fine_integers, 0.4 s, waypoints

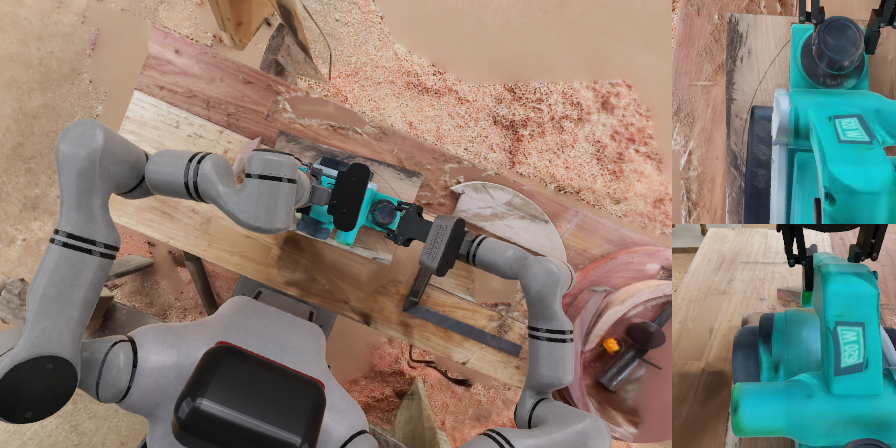R 313 -133 129, -5 67 -74, 100 5 -2, 40. L 304 32 183, 1 -10 -100, -99 -12 0, 35. Camera 322 -4 920, -8 -4 -100, 39 -92 0
31328,-13300,12889,-17410,-18218,-6524,4039,30383,3221,18278,22981,-20451,1166,3497

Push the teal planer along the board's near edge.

32331,-18515,12895,-17581,-18239,-6560,0,30817,-1073,17774,23047,-20547,959,3282
